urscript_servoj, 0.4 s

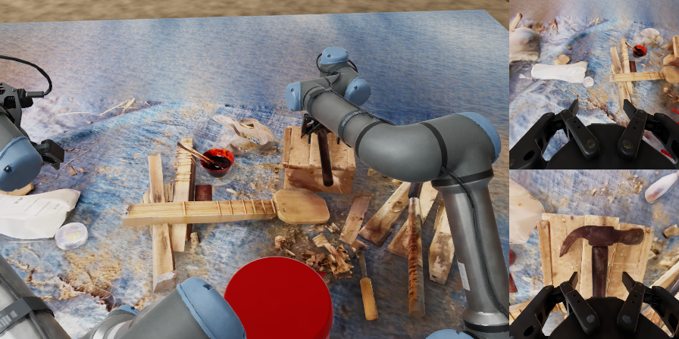R joints -74 -132 -60 -78 90 21, 774 -282 140, 0 0 -100, -9 -100 0, 87. L joints -45 -53 -110 -85 70 40, 371 428 430, 49 0 -87, 1 -100 0, 88. Camera -370 26 1049, 75 -5 -66, -7 -100 0
servoj([-1.2860, -2.3114, -1.0432, -1.3552, 1.5749, 0.3621]) # right
rq_move(1) # right
servoj([-0.7819, -0.9215, -1.9282, -1.4824, 1.2247, 0.6959]) # left
rq_move(0) # left

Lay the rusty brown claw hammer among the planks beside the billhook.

servoj([-1.2854, -2.3102, -1.0472, -1.3528, 1.5749, 0.3685]) # right
rq_move(116) # right
